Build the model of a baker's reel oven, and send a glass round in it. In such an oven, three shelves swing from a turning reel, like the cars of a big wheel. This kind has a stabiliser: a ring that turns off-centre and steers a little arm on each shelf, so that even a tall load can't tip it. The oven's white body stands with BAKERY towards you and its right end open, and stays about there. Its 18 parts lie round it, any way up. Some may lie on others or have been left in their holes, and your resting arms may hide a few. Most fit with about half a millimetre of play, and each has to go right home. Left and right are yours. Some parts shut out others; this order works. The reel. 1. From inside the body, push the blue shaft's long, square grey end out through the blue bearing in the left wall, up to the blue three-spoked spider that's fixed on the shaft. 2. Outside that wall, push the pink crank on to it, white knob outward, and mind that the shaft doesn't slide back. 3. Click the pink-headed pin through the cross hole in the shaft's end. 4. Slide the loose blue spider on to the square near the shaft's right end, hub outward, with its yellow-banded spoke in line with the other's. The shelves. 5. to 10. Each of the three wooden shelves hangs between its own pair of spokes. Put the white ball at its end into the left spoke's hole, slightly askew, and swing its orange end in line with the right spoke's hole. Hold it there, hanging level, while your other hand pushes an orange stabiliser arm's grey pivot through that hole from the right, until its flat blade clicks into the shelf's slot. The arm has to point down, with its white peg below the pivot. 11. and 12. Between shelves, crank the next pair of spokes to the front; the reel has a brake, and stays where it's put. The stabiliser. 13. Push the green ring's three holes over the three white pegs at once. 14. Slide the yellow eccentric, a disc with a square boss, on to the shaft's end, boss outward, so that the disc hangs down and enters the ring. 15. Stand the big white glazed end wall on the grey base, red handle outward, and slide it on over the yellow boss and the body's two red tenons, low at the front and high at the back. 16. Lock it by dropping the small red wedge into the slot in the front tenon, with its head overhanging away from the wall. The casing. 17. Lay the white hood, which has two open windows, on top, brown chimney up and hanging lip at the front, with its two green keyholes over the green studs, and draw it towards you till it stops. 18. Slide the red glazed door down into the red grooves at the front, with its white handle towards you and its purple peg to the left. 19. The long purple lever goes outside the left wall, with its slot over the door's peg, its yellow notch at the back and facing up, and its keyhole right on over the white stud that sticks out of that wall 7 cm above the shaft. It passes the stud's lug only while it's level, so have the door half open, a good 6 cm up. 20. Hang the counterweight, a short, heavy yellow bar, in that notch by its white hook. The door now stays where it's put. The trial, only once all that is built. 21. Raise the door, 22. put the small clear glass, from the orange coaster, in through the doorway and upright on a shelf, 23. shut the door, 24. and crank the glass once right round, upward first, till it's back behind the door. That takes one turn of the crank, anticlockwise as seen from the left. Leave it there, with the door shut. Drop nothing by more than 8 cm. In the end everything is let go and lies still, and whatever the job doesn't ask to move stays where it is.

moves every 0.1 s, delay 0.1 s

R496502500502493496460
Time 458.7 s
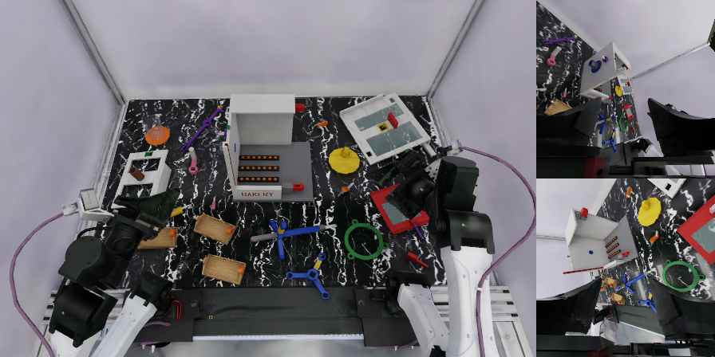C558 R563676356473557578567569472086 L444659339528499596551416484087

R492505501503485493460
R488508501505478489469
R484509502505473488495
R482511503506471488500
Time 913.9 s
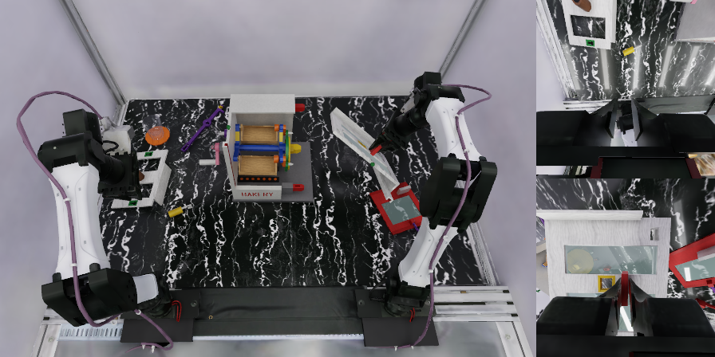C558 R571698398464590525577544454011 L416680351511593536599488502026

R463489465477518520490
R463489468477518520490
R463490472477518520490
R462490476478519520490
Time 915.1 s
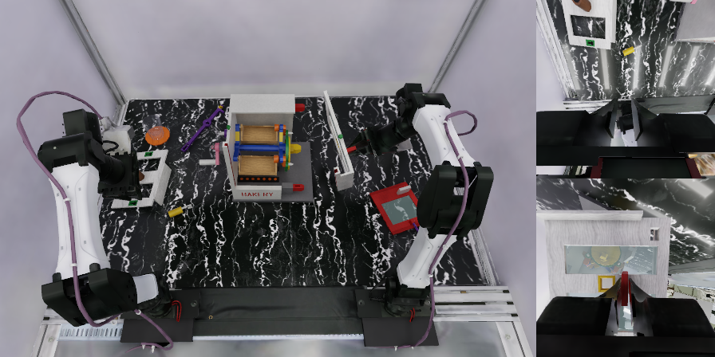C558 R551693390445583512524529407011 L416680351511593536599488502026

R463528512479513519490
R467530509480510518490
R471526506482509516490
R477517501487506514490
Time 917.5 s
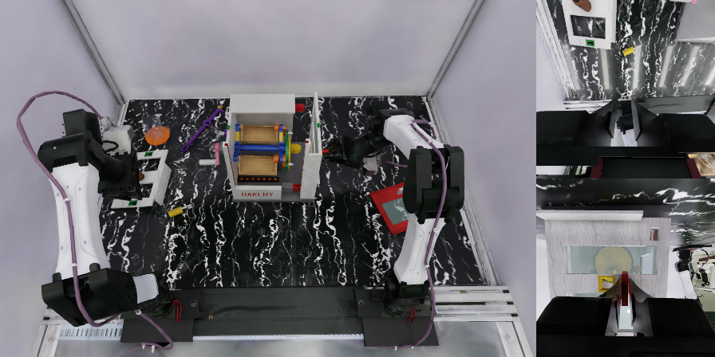C558 R535708395429570500499499400011 L416680351511593536599488502026

R501498500
R501498501
R501498500
R501498500
R501498500
R501499500
R501498500
R501499500
hold
R498502502
R496504503502500499490
R494506504
R494506503
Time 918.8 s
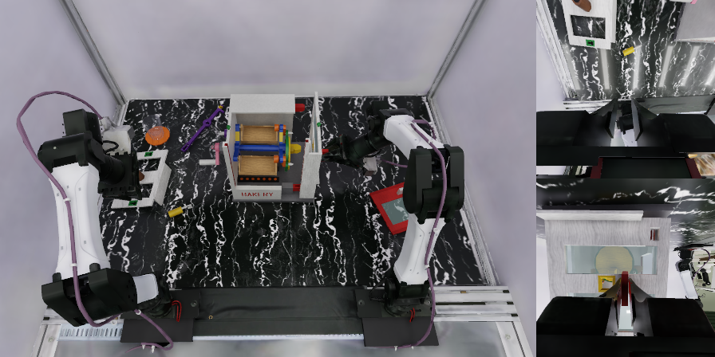C558 R534708396428570501498500400011 L416680351511593536599488502026

R493507500
R494509499
R494511498
R493510498500499499490
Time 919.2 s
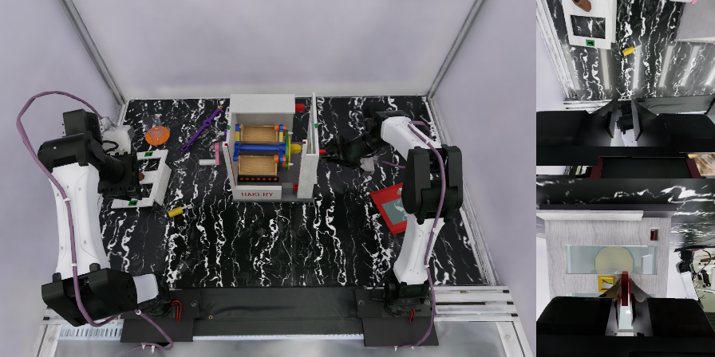C558 R533709396428570501498500400011 L416680351511593536599488502026

R495507500
R497505500
R498505500
R499505500
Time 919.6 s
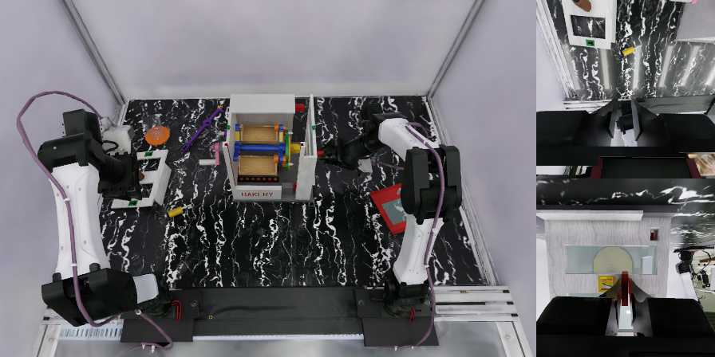C558 R532710395428570501499500400011 L416680351511593536599488502026

R499505500
R499505500
R499505500
R499504500
R500504500
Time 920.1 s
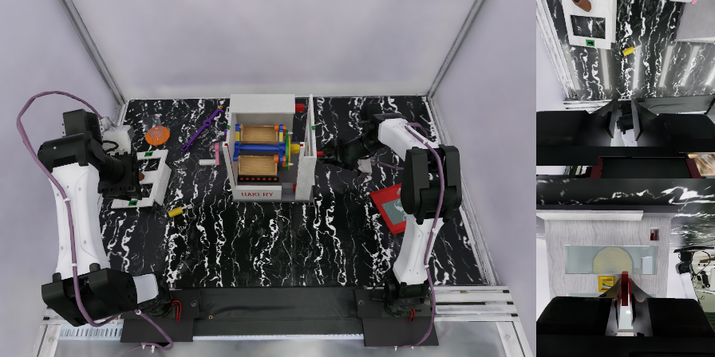C558 R531710395428570501499501400011 L416680351511593536599488502026

R501504500
R501504500
R501504500
R501504500
R501504500
R501503500
R501503500
R501503500
R499502502
R496500504500501500490
R496500504
R495501503
R496501503
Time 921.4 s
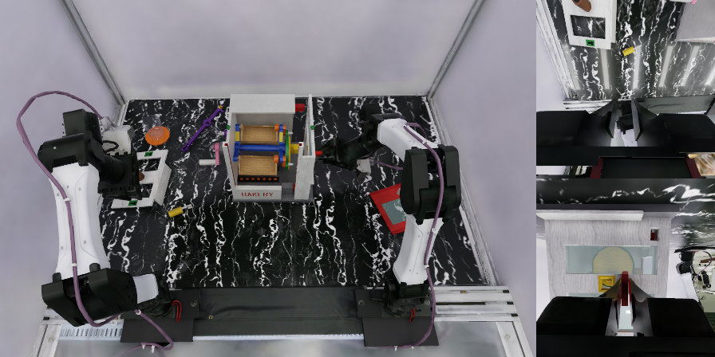C558 R530710396428570502499501400011 L416680351511593536599488502026

R495501502
R494501502
R494501501
R494501501
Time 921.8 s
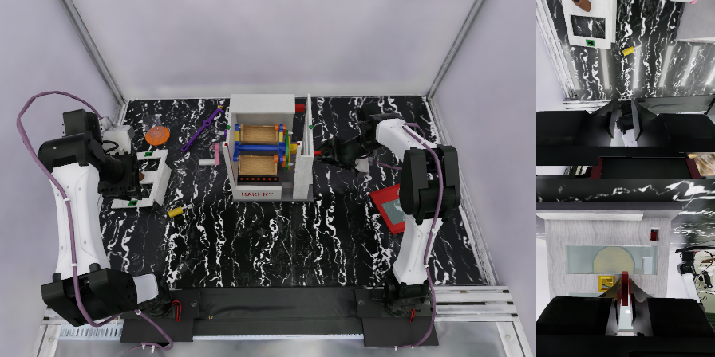C558 R530710396428570502498501400011 L416680351511593536599488502026

R493501500
R492501499500499500490
R492501499
R492501500
R492501500
R492501500
R493501500
R493501500
R493501500
R493501500
R493501500
R493501499
R493501500
R493501500
R493501500
R498501499
R502501498
R502501498
R499502499
R497503500
R497502499
R497502498
R497501498
R497500498501499500490
R497500499500499500490
R497500498499499500490
R497501501
R497501503500499500490
R497502502501499500490
R497503501
R496502500
R495501499
R495501499
R495501499
R495501499
R495501499
R495501499
R495501499
R495501499
R495501499
R495501499
R495501499
R495501499
R496501499
R496501499
R499501499
R502501499
R500502500
R497504500500500500490
R497503498499500500490
R497502496
R498501497
R498500497500499500490
R498500498
R498499499499499500490
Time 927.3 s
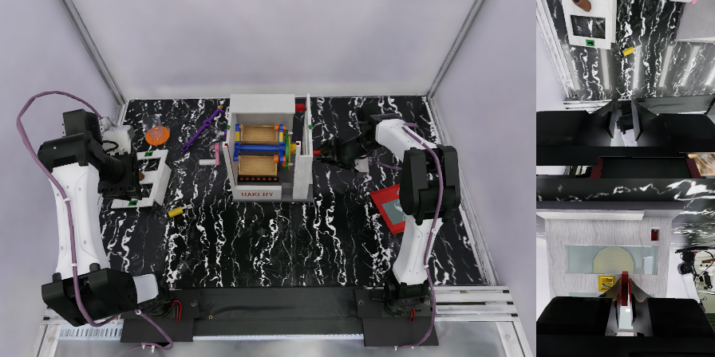C558 R529710396428570502498501400011 L416680351511593536599488502026

R497500502
R497502504500499500490
R497503503
R497504501501499500490
R496502500
R495501499500499500490
R495501499
R495501499
R495501499
R495501499
R495501499
R495501499
R495501499
R495501499
R495501499
R496501499
R495501499
R495501499
R495501499
R498501499
R501502499
R504501500
R506502500500500500490
R506501500
R506501500
R506502500
R506502500
R506501500
R506501500
R504501499
R504501499
R504502499
R503502499
R503502500
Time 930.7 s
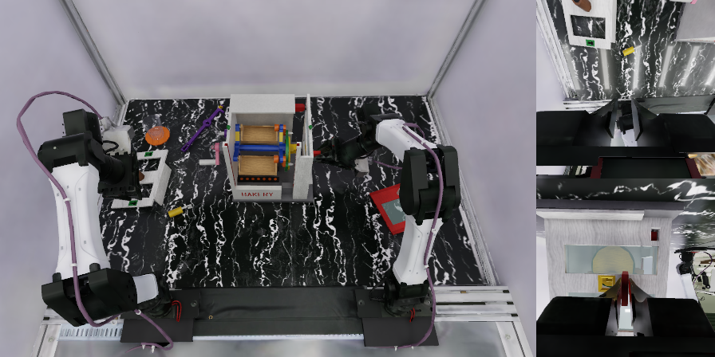C558 R529710396428569502499502400011 L416680351511593536599488502026

R502502500
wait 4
R499501499
R498501499500499500490
R498501499
R498501499
R498501499
R498500499
R498500499
R498501499
R498501499
R497500500
R495500501
R494500501
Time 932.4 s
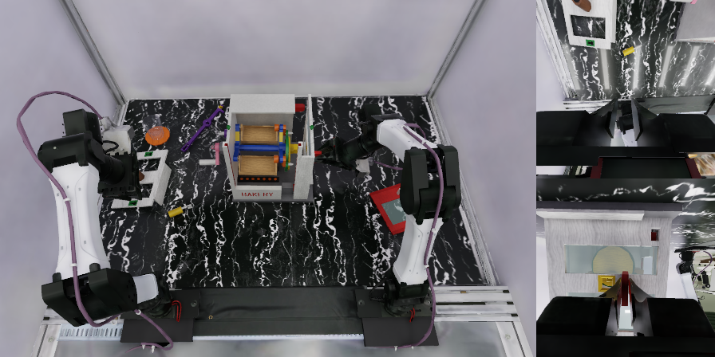C558 R530710396427569502499502400011 L416680351511593536599488502026

R494500501
R493500501
R491500500
R491500500
R492500500
R492500500
R493500501
R494500501
R494500501
R494500501
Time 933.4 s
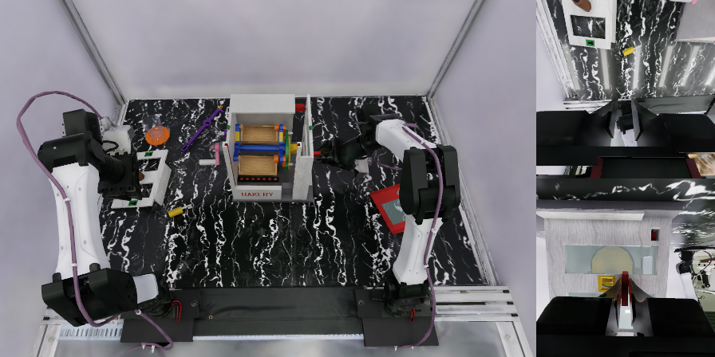C558 R529710396427569501500502400011 L416680351511593536599488502026

R496500501
hold
hold
R502500501
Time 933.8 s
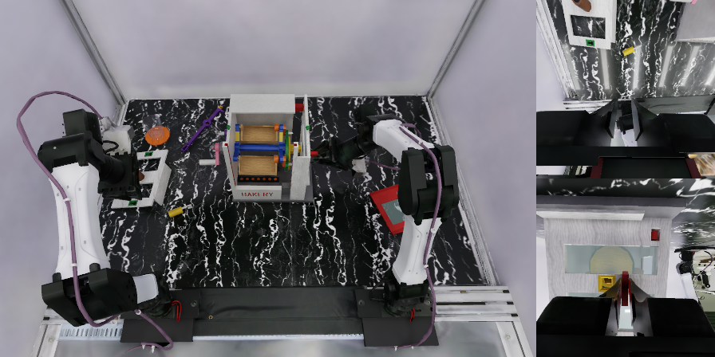C558 R527710396427569501500502400011 L416680351511593536599488502026

R502500501
R502500501
R502500501
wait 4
R499500502
R496500502
R495499502
R494499501
R493499500
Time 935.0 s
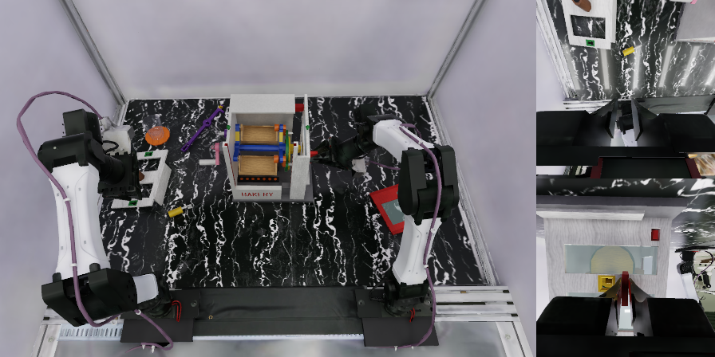C558 R527710396427569502499502400011 L416680351511593536599488502026

R492499500
R492499500
R492499500
R492500500
R492500500
R492500500
R493500500
R493499500
R492499500
R493500500
R493499500
R493499500
R493499500
R492500500
R497500500
R502500500
hold
R499501500
R497502501
R497501500
R497500499
R497500499
R497499500
R497499500
R497499500499500500490
R497499502
R497500504501500500490
R497501503
R497501502
R496501501
R495500500
R495500500
R495500501
R495500501
R496500501
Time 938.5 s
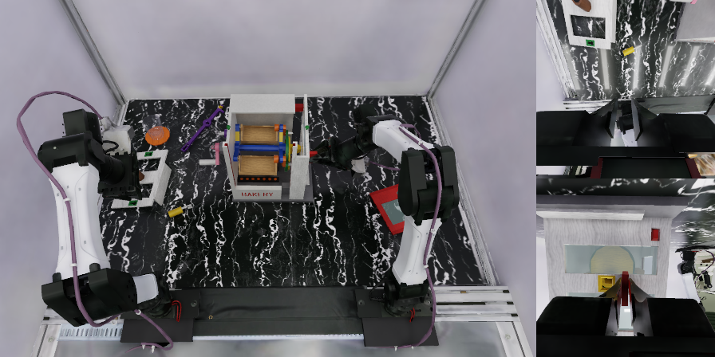C558 R527710396427569502499502400011 L416680351511593536599488502026

R497500501
R496500501
R497500501
R497500501
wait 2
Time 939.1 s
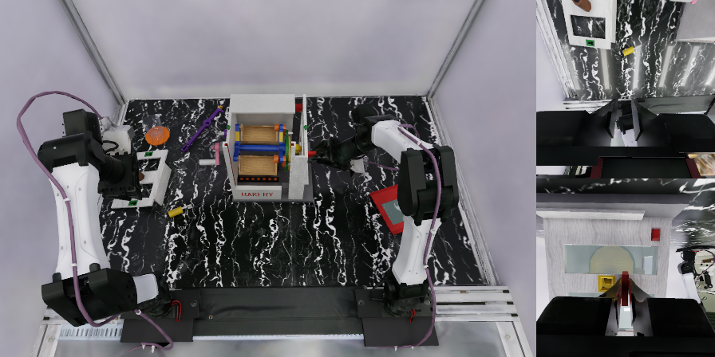C558 R526710396427569502499502400011 L416680351511593536599488502026

hold
R501500501
R502500502
R500501502
R498503502500500500490
R498502500
R498501498499499500490
R498500498
R498498498501499500490
R498498500500499500490
R498499500
R498499503
R498500506501499500490
R498501504
R498503502502500500490
R497501501501500500490
R496500501
R497500501
R497500501
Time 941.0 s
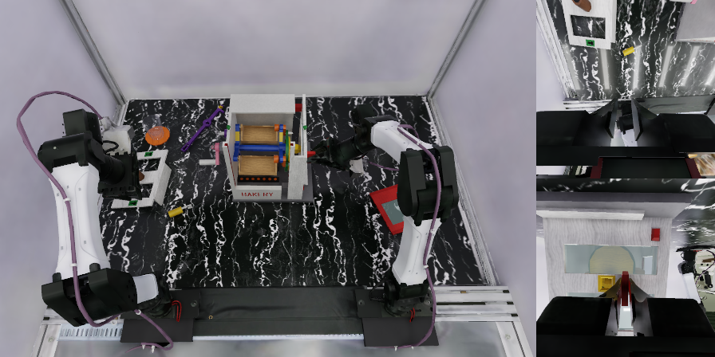C558 R526710396427568502499502400011 L416680351511593536599488502026

R497500501
R497500501
R498500501
R498500501
R498500501
R498500501
R498500501
R498500501
R498500501
R498500501
R498500501
R494498500501498501490
R490495499501497503490
R488495499501497503490
R486494498501496504490
R485495498501497503490
R485495498501497503490
R484496497501496503490
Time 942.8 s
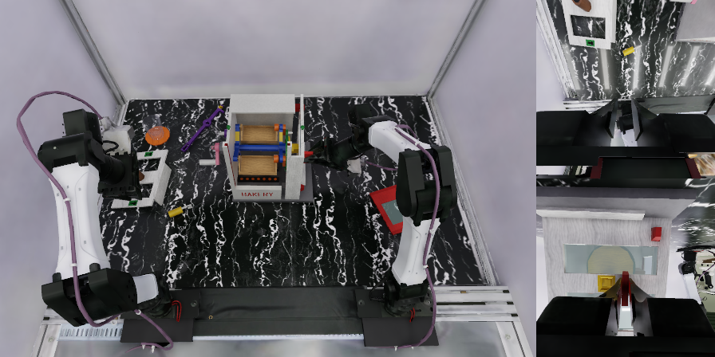C558 R524710396427569502499502400011 L416680351511593536599488502026

R483496497501496503490
R486496497500496503490
R489496496500496503490
R492496496500497503490
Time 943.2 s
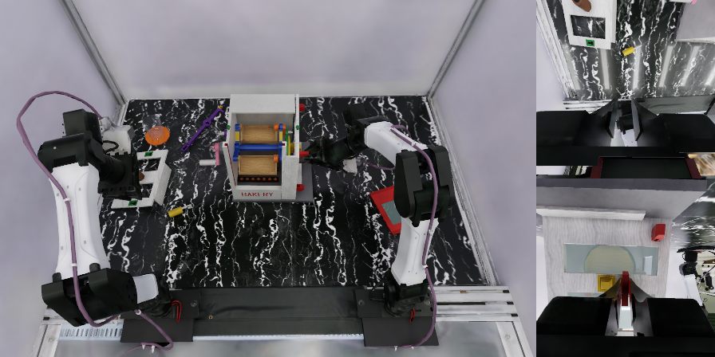C558 R521710396427569502499503400011 L416680351511593536599488502026

R493496496500497503490
R493496496500497503490
R493496496500496503490
R493496496500497503490
R493496496500497503490
R493496497500497503490
R494496497500497503490
R494496497500497503490
R494496497500497503490
R494496497500497503490
R494496497500497503490
R494496497500497503490
R494496497500497503490
R494496495499496503490
R494497493499494503490
R493497493499493503490
R493497493499493503490
R493496495499495503490
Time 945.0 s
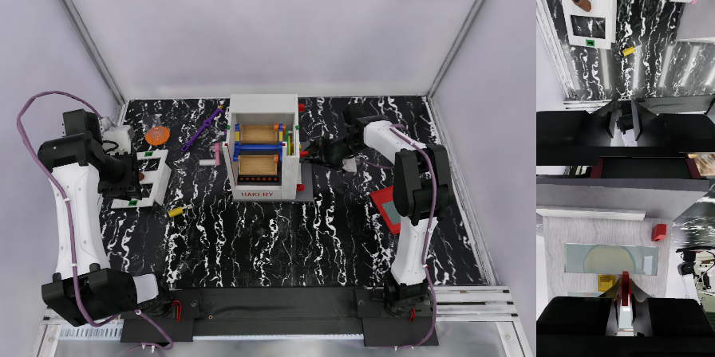C558 R520710396427568501501503400011 L416680351511593536599488502026

R493496497499495503490
R493496497499496503490
R493496496500496503490
R493496497500496503490
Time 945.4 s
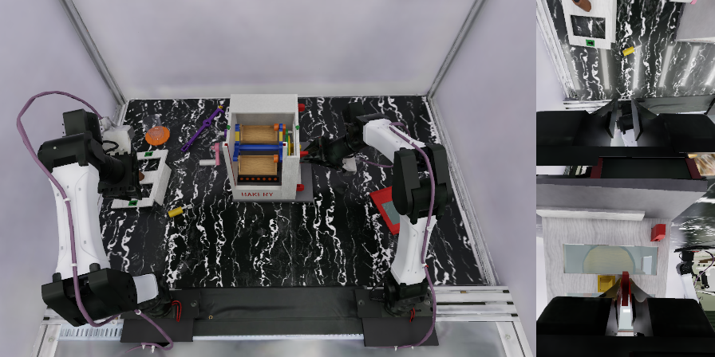C558 R520710396427569500503502400011 L416680351511593536599488502026

R493496497500496503490
R493496497500496503490
R493496497501496503490
R493496497501497503490
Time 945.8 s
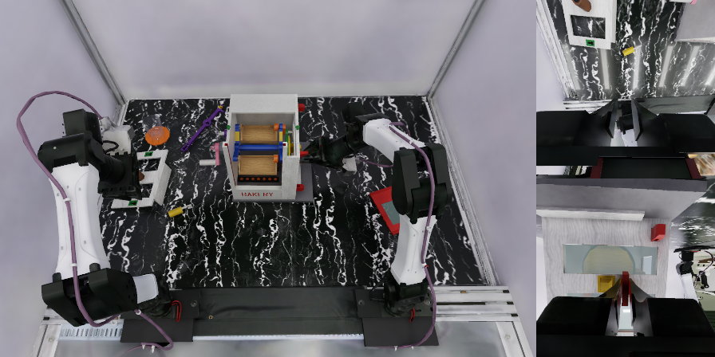C558 R520710396427569499503502400011 L416680351511593536599488502026

R493496497501496503490
R493496497501497503490
R493496497501497503490
R493496497501497503490
R493496497501497503490
R493496497501496503490
R496498498500498502490
R498499499500499501490
R500501500500500500490
hold
R500501500500500500517
R500501500500500500517
R500501500500500500516
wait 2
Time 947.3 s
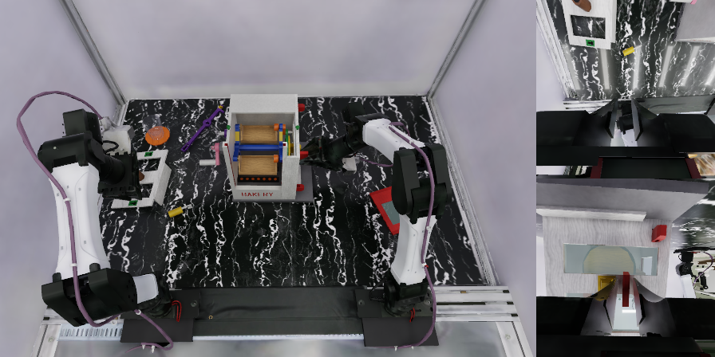C558 R520710396428569500503503400026 L416680351511593536599488502026

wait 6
R504498496498500500500
R508496492496499500500
R512493492496499499500
R515489491496499500500
R518486493497500500500
R521482498
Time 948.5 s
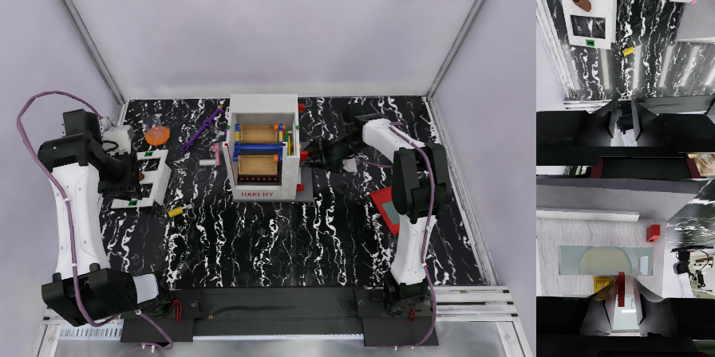C558 R520710394428569497505501400027 L416680351511593536599488502026

R523479500
R525476499
R526475499
R527474499
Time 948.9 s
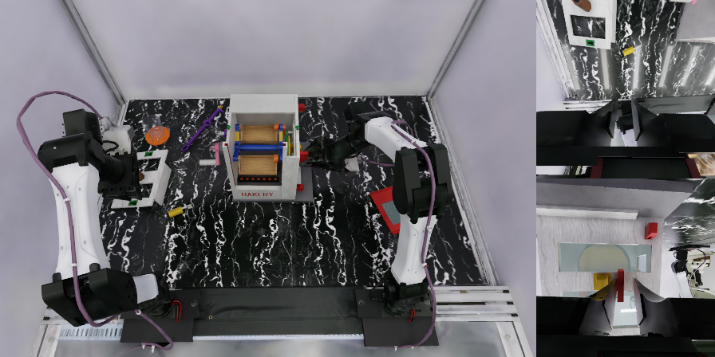C558 R522709394427569496506501400028 L416680351511593536599488502026

R528474499500501499500
R528474498501500498500
R529477496504498497509
R530482493505495496509
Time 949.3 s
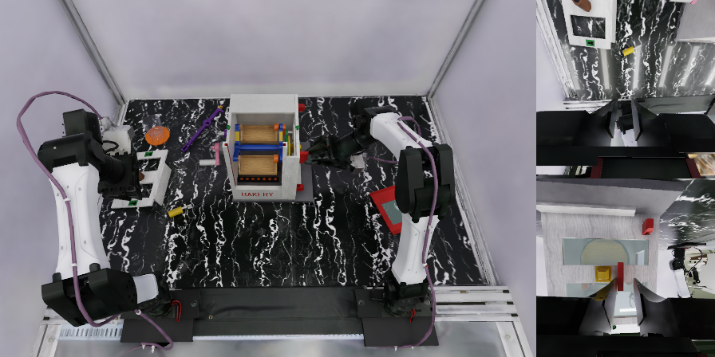C558 R526706394428569495508500400029 L416680351511593536599488502026

R531486491506493494507
R532488490508492493500
R533491486507490492500
R535495481506488491500
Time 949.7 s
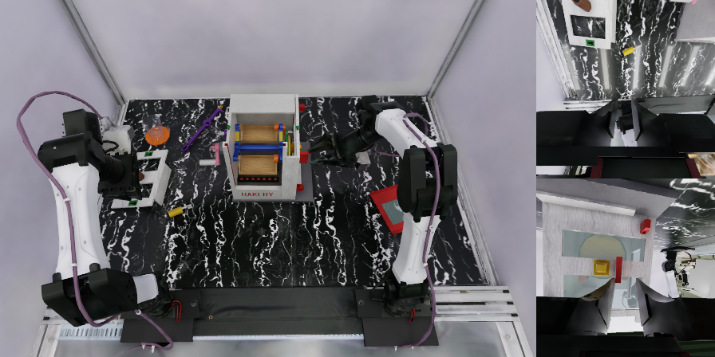C558 R529704393429570494516508402037 L416680351511593536599488502026

R540497475506484489500
R542497476509482488500
R544498477511479488500
R545499476512478487500
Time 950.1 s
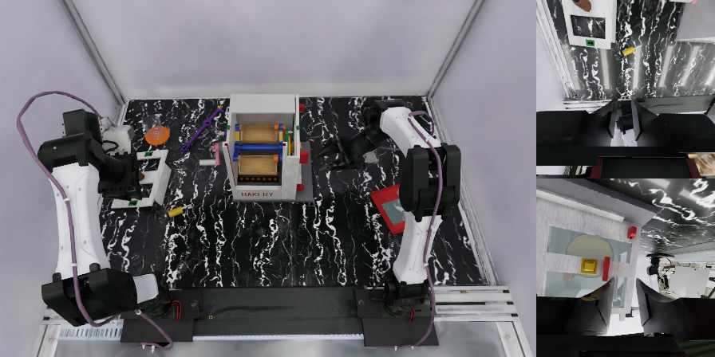C558 R534704387434574488531513406038 L416680351511593536599488502026

R545500475513477487500
R545501475514477487500
R545500474514476487500
R544498472514476488500
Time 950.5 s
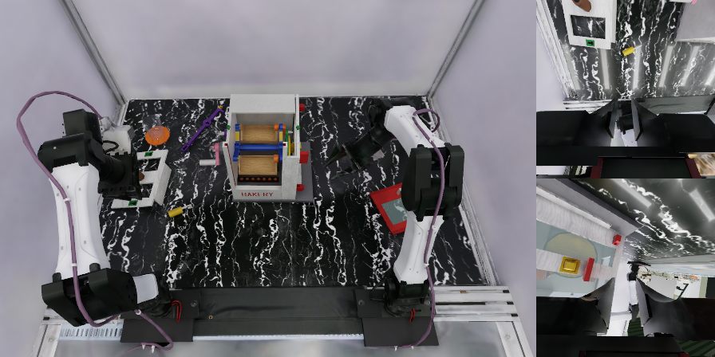C558 R541707382442580484552521417038 L416680351511593536599488502026

R544497468514476488500
R543497466513476488500
R543498466512475487500
R543499467511475487500
